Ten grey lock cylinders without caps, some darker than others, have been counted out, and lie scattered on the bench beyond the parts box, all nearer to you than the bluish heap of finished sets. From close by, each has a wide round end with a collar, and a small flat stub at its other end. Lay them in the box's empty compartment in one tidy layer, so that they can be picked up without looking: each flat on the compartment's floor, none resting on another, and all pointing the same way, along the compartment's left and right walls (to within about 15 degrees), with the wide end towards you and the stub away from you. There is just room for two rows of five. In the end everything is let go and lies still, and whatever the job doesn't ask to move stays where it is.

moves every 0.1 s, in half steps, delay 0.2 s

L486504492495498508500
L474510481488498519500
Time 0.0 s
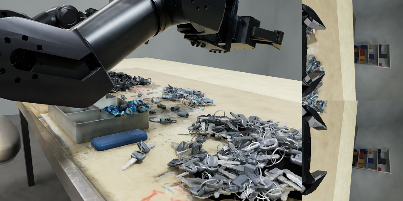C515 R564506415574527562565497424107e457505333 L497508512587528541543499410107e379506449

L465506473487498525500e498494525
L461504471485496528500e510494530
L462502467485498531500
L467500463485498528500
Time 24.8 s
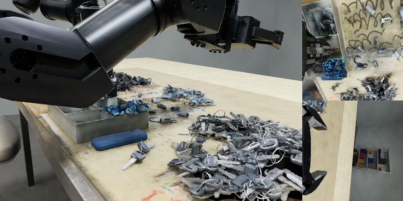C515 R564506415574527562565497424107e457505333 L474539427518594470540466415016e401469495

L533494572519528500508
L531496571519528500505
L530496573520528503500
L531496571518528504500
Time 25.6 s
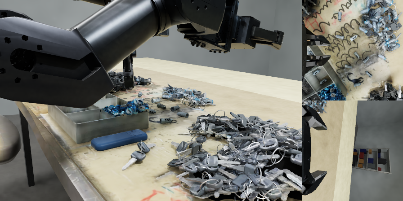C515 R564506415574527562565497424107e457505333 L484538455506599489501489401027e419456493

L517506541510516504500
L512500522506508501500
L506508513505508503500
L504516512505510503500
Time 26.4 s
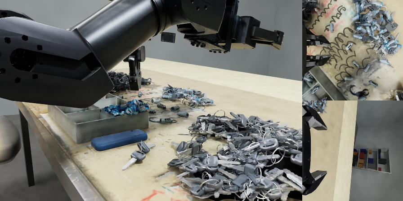C515 R564506415574527562565497424107e457505333 L488542465502600497484497401027e427453488

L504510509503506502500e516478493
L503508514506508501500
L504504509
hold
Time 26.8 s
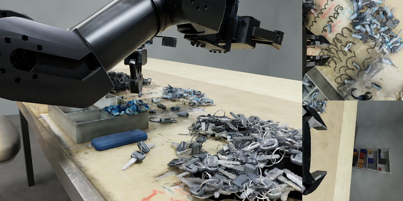C515 R564506415574527562565497424107e457505333 L488545466500600499479499402027e430451486

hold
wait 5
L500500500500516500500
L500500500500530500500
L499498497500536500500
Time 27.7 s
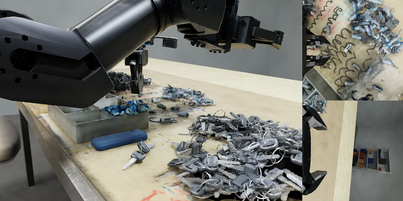C515 R564506415574527562565497424107e457505333 L489545467500600500476500403027e431450485

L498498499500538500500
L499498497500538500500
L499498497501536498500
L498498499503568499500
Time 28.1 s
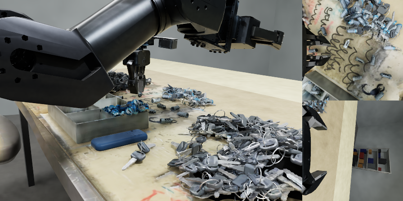C515 R564506415574527562565497424107e457505333 L489545467500600499452499412027e432446486

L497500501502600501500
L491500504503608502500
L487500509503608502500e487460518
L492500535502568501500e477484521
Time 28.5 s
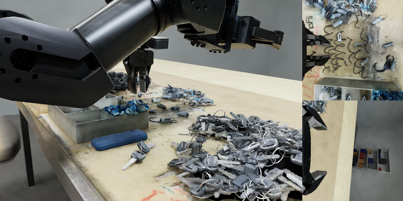C515 R564506415574527562565497424107e457505333 L490545465501600499412500453027e432438487

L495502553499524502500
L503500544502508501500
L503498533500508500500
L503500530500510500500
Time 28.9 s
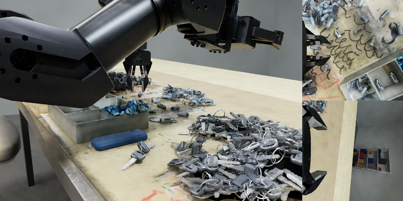C515 R564506415574527562565497424107e457505333 L489545472500600500400500494027e429433490

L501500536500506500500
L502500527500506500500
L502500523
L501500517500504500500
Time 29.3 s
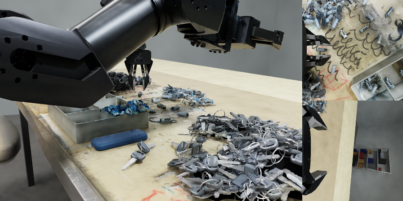C515 R564506415574527562565497424107e457505333 L490545478500600500400500500027e428433491

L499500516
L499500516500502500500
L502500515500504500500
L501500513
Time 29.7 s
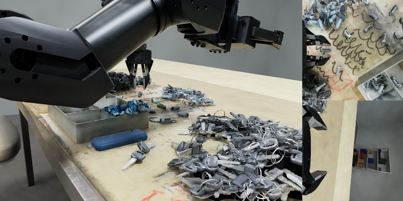C515 R564506415574527562565497424107e457505333 L490545481500600500400500503027e427433492

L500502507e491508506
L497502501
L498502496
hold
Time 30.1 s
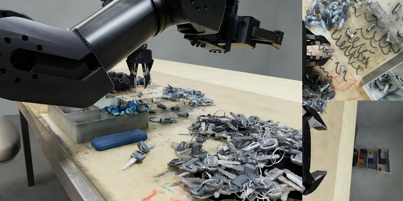C515 R564506415574527562565497424107e457505333 L491545484500600501400500505027e427434492

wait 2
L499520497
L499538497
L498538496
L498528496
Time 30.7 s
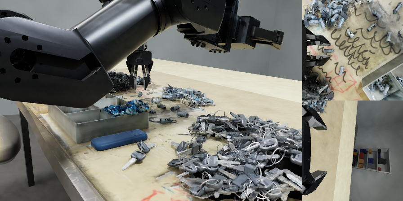C515 R564506415574527562565497424107e457505333 L491547484500600501400500504027e426435492

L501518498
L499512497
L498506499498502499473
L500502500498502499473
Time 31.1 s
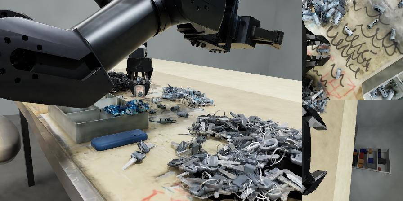C515 R564506415574527562565497424107e457505333 L491552483500600500400500504027e427439491

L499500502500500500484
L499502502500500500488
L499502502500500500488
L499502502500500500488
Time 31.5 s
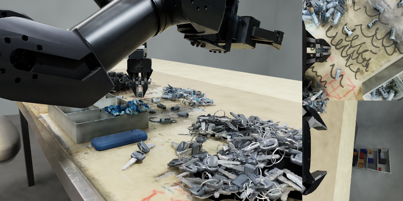C515 R564506415574527562565497424107e457505333 L491552483500600500400500505012e427439491

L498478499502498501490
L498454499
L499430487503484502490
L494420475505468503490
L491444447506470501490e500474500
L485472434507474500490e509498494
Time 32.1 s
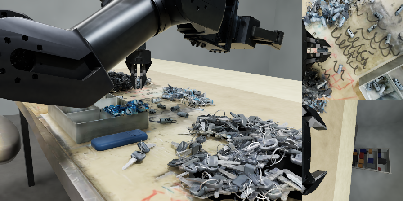C515 R564506415574527562565497424107e457505333 L489543482498600502400498495012e427434492

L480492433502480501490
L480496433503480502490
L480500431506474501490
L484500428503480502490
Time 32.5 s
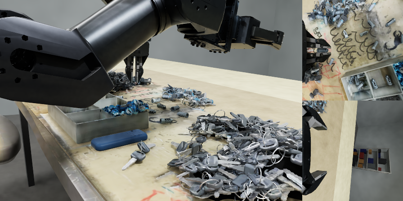C515 R564506415574527562565497424107e457505333 L485537471496600507403498475012e428432491

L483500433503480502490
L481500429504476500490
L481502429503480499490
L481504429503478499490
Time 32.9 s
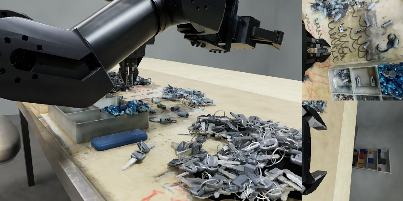C515 R564506415574527562565497424107e457505333 L481537459493599512410499457012e433437485

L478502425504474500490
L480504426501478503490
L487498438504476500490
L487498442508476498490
